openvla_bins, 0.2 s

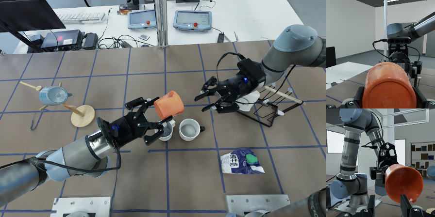R 122 -17 429, -90 39 -20, -44 -81 39, 39. L 3 1 417, 85 -47 24, 52 77 -37, 68. Camera 697, -5 -41 -91

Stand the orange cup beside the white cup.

123 129 127 128 128 128 115 128 128 128 128 128 128 82
